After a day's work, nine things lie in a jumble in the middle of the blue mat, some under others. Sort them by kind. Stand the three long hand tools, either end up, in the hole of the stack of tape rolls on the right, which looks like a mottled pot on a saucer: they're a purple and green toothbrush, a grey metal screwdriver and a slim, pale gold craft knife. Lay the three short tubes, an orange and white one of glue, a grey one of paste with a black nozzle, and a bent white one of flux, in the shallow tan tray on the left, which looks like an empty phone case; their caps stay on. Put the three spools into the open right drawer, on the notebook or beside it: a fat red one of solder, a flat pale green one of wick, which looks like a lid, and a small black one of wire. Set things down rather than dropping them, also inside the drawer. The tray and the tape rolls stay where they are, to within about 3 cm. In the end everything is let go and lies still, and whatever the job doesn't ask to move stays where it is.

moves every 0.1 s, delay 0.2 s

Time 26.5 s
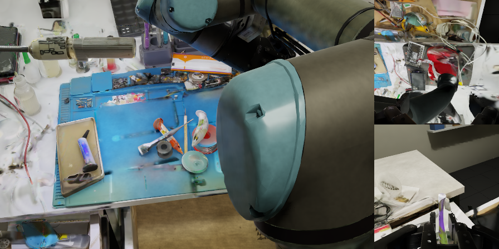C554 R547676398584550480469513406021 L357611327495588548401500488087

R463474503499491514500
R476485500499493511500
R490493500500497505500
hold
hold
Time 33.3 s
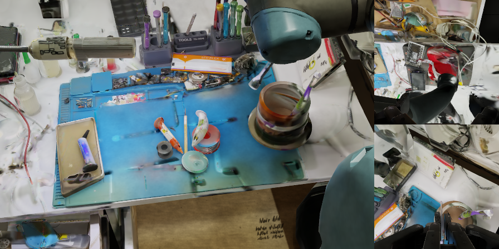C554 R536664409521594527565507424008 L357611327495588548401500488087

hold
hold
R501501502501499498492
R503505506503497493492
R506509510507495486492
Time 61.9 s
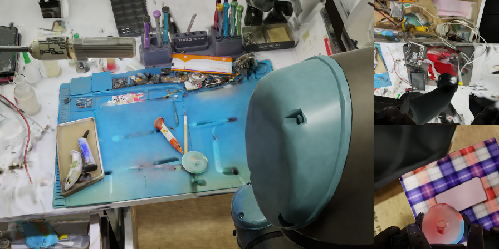C554 R529748331513599496471500404056 L357611327495588548401500488087

R500500500500500500512
R500500500500500500505
R497481503
R495462506
R488447517
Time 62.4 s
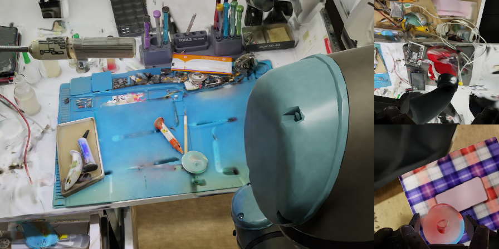C554 R529748331513599496471500404068 L357611327495588548401500488087

R484448524
R480448530
R481449530
R480449530
R480448530
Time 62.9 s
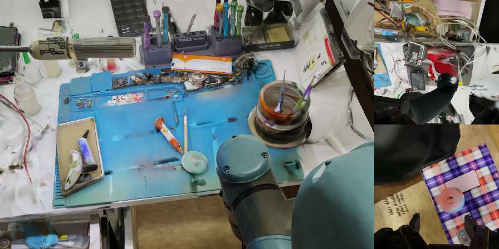C554 R523726340513599496471500404068 L357611327495588548401500488087

R480448529
R481448530
R488467518
R495486508
hold
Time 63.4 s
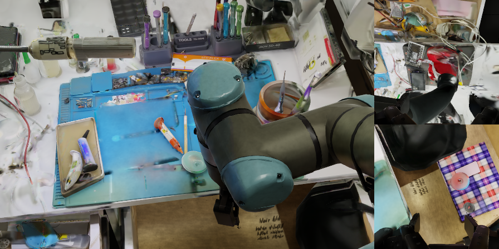C554 R514703354513599496471500404068 L357611327495588548401500488087

hold
R489501515500498502500
R466505551502493507500
R445510583503489512500
R450511576503489512500
R473507539501494506500
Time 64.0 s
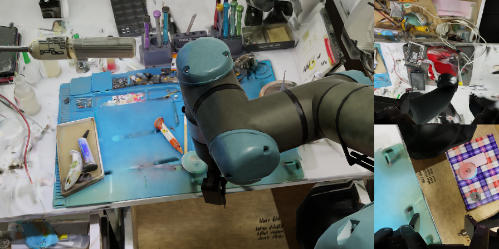C554 R506702365508600498475500403068 L357611327495588548401500488087

R493502510
hold
hold
hold
hold
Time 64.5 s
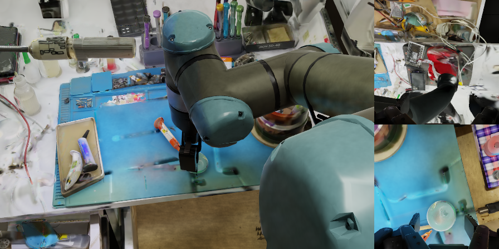C554 R496705380500600500483500402068 L357611327495588548401500488087

R500505500
R500511500
R500514500
R501515499
R501512499
R501510499
R500506500
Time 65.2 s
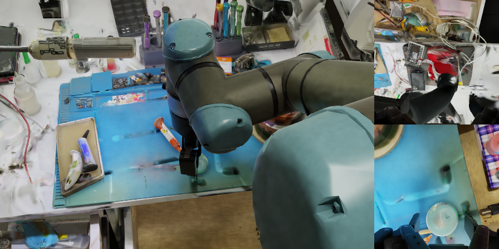C554 R496709380501600500483500402068 L357611327495588548401500488087

R500504500
R500502500500500500489
R500501500501500500489
R500501500501500500479
R501501499500500500489
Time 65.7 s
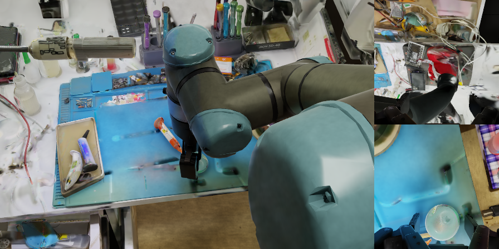C554 R496711380501600500483500402063 L357611327495588548401500488087

R500500500500500501490
R500500499
R500492500
R500485500
R502473492500500500460
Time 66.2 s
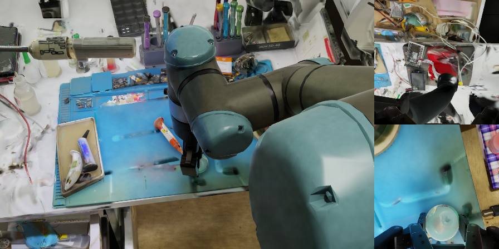C554 R496711380500600500483500402050 L357611327495588548401500488087

R503468484
R506467470
R507471463
R508472458
R507472458
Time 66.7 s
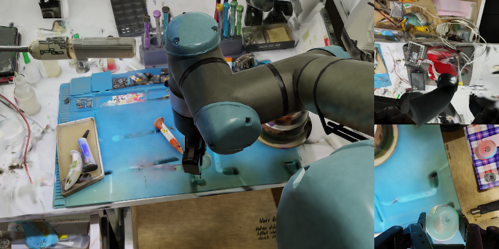C554 R498700372500600500483500402050 L357611327495588548401500488087

R504483473
R502493489
hold
hold
R499506498
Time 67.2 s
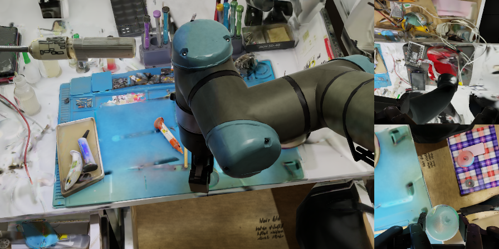C554 R500692360500600500483500402050 L357611327495588548401500488087

R498523491500502499490
R498545479499505498490
R499565466498507496490
R501576453497509495490
R505580442498509495490
R511577433498510495490
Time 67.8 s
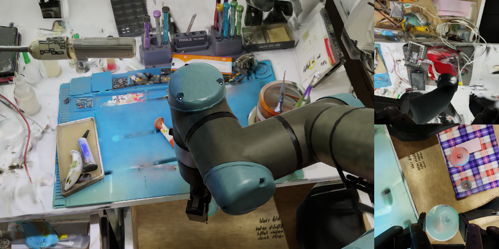C554 R500709351503600498476499403050 L357611327495588548401500488087

R517568429499510495490
R520556430499509494490
R521542437499508495490
R518529450499506496490
R512517468500504498490
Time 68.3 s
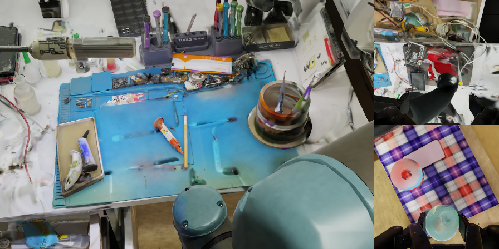C554 R507740321511599495462499408050 L357611327495588548401500488087

R505507486
R501502497
hold
hold
hold
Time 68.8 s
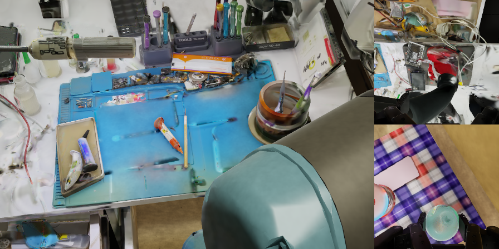C554 R511746310513599494458500409050 L357611327495588548401500488087

R500501500
R500502500
R500504500
R500506500
R500505500
R500504500
R500502500500500500514
R500502500500500500512
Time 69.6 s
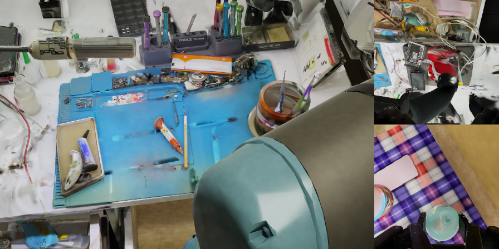C554 R511748310513599494458500409050 L357611327495588548401500488087

R500500500500500500512
R500500501500500500509
R498482504500501501500
R496465508501502501500
R491456524503504503466
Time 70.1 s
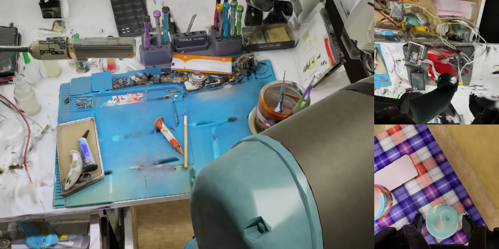C554 R511748310514599494458500409063 L357611327495588548401500488087

R488461537505506505466
R486464546505508506466
R485463546505508506481
R485463546505508506495
R486463546506508506500
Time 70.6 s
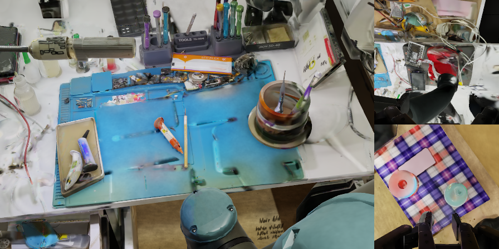C554 R506731324507600498450502413030 L357611327495588548401500488087

R486464545506508506500
R486464546506508506500
R486463546505508506500
R486463546505508506500
R491476529503505504500
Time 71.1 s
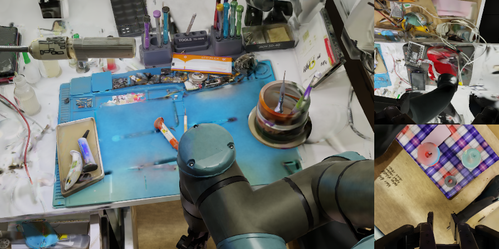C554 R499715344498600506440504420028 L357611327495588548401500488087

R496490512502502502500
hold
hold
R491497526503505504500
R472490584511515511500
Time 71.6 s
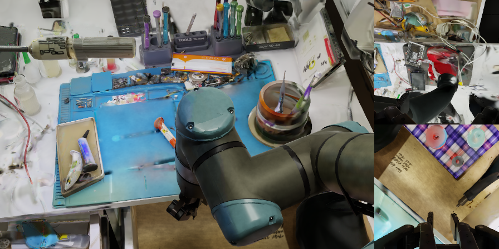C554 R496707354494599510435504424028 L357611327495588548401500488087

R458486635517524518500
R471490598512517513500
R483495564507512510500
R494498524503504504500
R495499520502504503500
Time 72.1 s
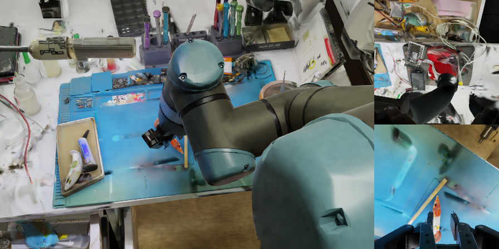C554 R484703390481594528419502441028 L357611327495588548401500488087

hold
hold
hold
hold
R499504501
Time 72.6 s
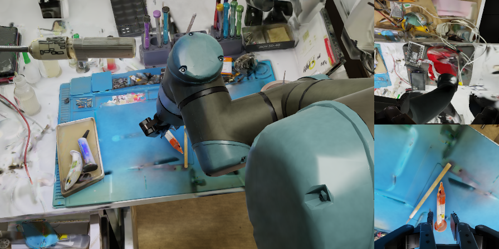C554 R482703395479593531417500444028 L357611327495588548401500488087

R499507502
R498510504
R498510504
R497510504
R497510504
R498509504
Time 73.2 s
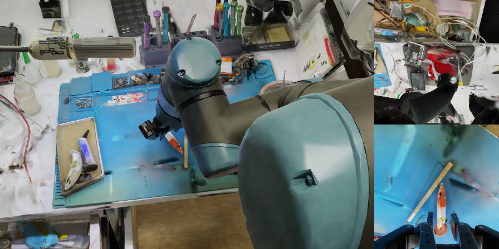C554 R482706396479593531417500444028 L357611327495588548401500488087

R499507503
R499504502
R499503501
R499501501500500500472
R500501501500500500472
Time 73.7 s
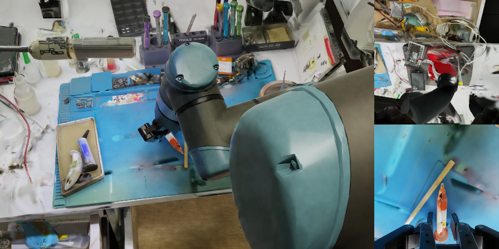C554 R481710397479593531417500444028 L357611327495588548401500488087

R500500500500500500472
R500501500500500500480
R500501500500500500481
R500501500500500500481
R502494497
R503487495
R495476493500504500490
R486471494500508500490
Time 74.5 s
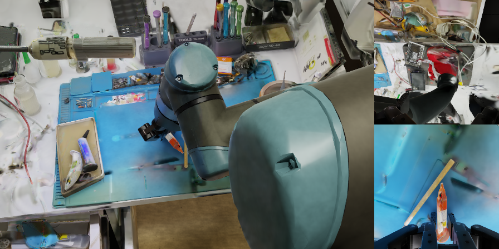C554 R481709397479593531417500444019 L357611327495588548401500488087

R471469496501513500490
R464470499501515500490
R458472499500517500490
R459473499500517500490
R474484499500511500490
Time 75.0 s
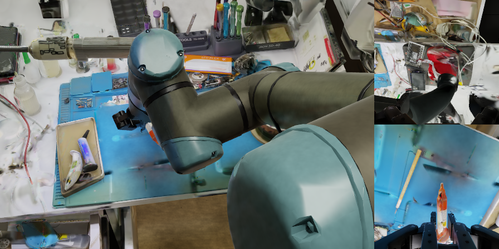C554 R471696395485593534409501459019 L357611327495588548401500488087

R490494500500504500490
hold
hold
R491503501500502500490
R467509503500505500490
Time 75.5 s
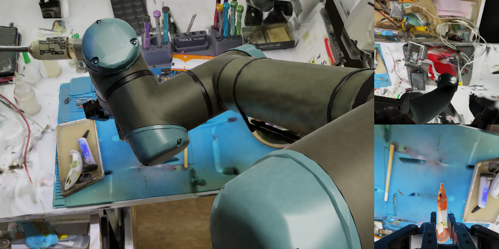C554 R462691395489593536405500470019 L357611327495588548401500488087

R438517503499509500490
R420524499499512500490
R422526494500512500490
R444520493501508500490
R474510496501504500490
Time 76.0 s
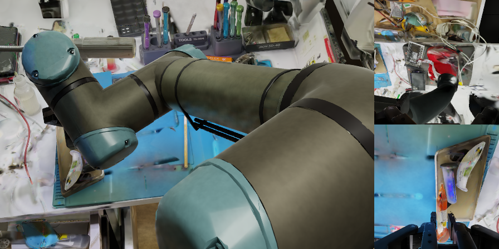C554 R440697395493593536402500481019 L357611327495588548401500488087

R494502499
hold
hold
hold
R500503498
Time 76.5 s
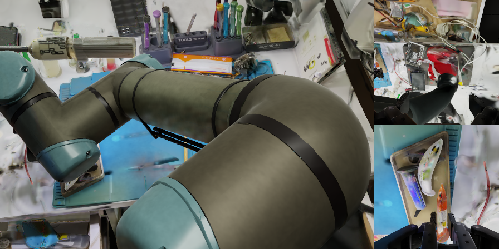C554 R430701393495593537401500487019 L357611327495588548401500488087

R500506497
R501510497
R501512498
R501511499
R500509499
R500506499
R500505499
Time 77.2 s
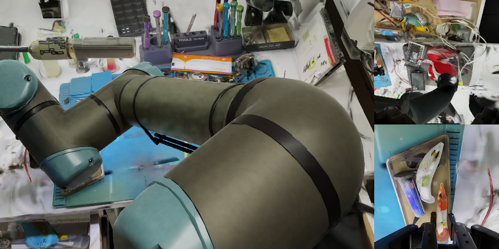C554 R430705392495593537401500487019 L357611327495588548401500488087

R501503500500500500514
R501503500500500500508
R501502500500500500508
hold
R503485496
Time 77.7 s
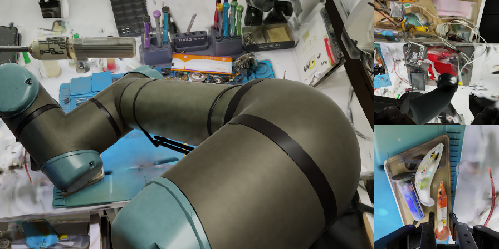C554 R430706392495593537401500487027 L357611327495588548401500488087

R506469492
R521460485
R533464481
R542468478
R541468479
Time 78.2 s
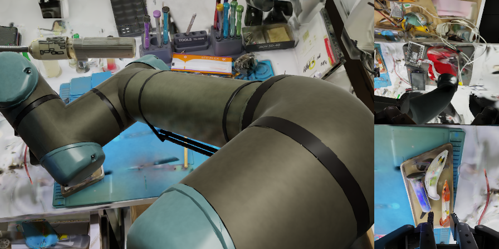C554 R435697389496593537401501487027 L357611327495588548401500488087

R542468479
R542468479
R527479486
R511491494
hold
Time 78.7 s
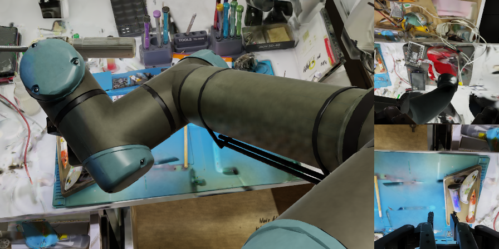C554 R454683379495593537401500487027 L357611327495588548401500488087

hold
R511506505496500499500
R539519516487502497500
R574532526477504496500
R594537526471506498500
R590531517472506501500
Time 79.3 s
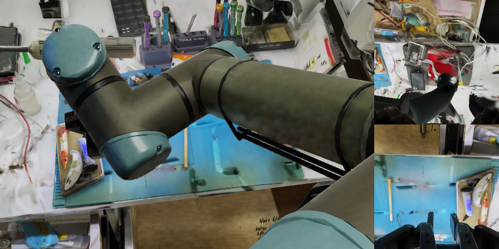C554 R464686382498596528401502488027 L357611327495588548401500488087

R563519508479505502500
R529507503490503502500
R507501501
hold
hold
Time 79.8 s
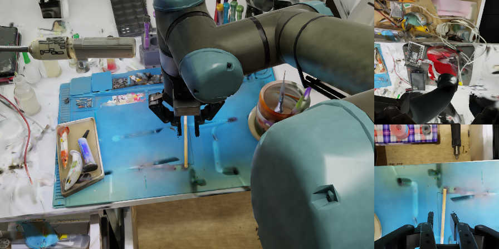C554 R493696389499600496400499495027 L357611327495588548401500488087

hold
R499501505499500500500
R498507515494501499500
R496515527488502499500
R496521533483504499500
R497521530484504500500
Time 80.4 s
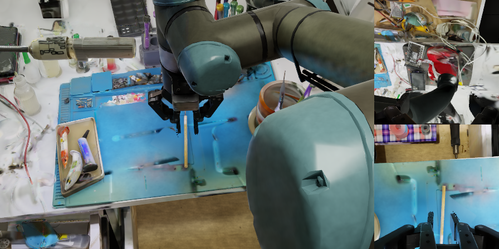C554 R492698392500600492400499496027 L357611327495588548401500488087

R499516521489503499500
R500508509495501500500
R500502502
hold
hold
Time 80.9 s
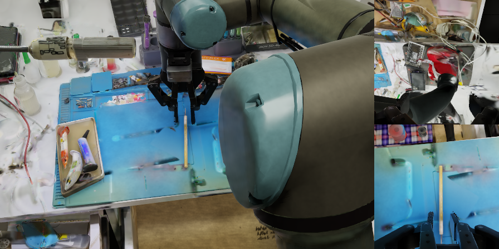C554 R491704402500597474400500500027 L357611327495588548401500488087

hold
R500505498
R500509497
R500512497
R499513497
R499511497
R499510498
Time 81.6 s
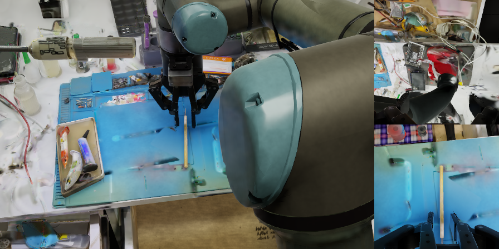C554 R491707401500597474400500500027 L357611327495588548401500488087

R500506499
R499505499
R499503499500500500473
R499502500500500500473
R500502500500500500473
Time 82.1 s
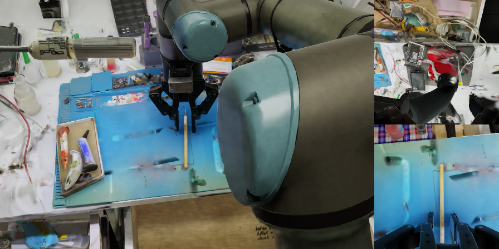C554 R491710400500597474400500500027 L357611327495588548401500488087

R500501500500500500488
R500501500500500500495
R500501500500500500495
R500491502500500500495
R500481505
R507472507507500498495
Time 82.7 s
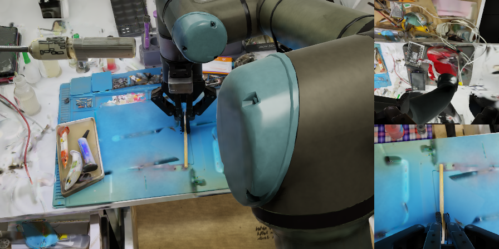C554 R491710400500597474400500500005 L357611327495588548401500488087

R514471507515501496495
R521473504521502495495
R521475503521502495495
R523475503521502495495
R522475503521502495495
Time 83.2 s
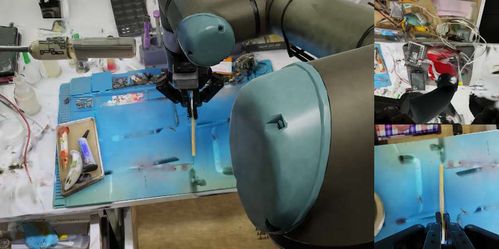C554 R496700402504600492400504502005 L357611327495588548401500488087

R523475502521502495495
R522475502521502495495
R523475503521502495495
R522475503521502495495
R522475502521502495495
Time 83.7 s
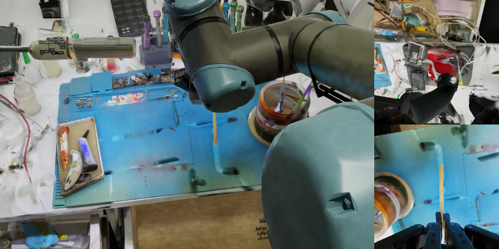C554 R506689404511596525401510507005 L357611327495588548401500488087

R522475502521501495495
R523475502520501495495
R523475502520502495495
R523474502521502495495
R523474502521502495495
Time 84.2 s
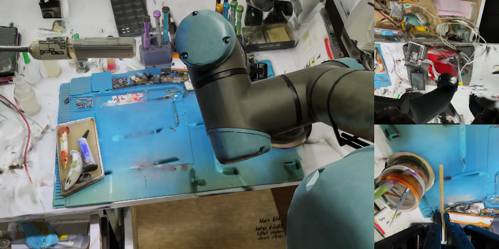C554 R517679405519582554402513514005 L357611327495588548401500488087

R522475502521502494495
R523475502520502495495
R514486501513501496495
R506494500505500499495
hold
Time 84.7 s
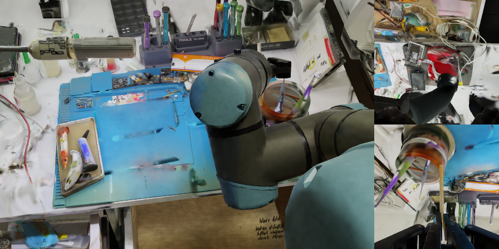C554 R527668406526559577403515521005 L357611327495588548401500488087

hold
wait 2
R501498501501500500495
R502497503505500499495
R504496506509500497495
R505497506512501496495
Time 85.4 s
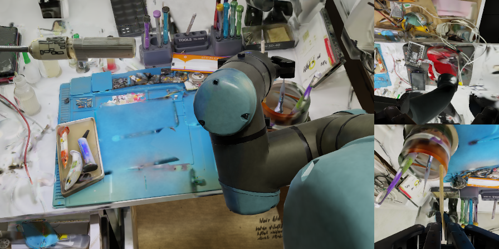C554 R528667407526556579403515522005 L357611327495588548401500488087

R506496503514501496495
R507496499515502497495
R508496496514502497495
R507497495511502497495
R505499496507501498495
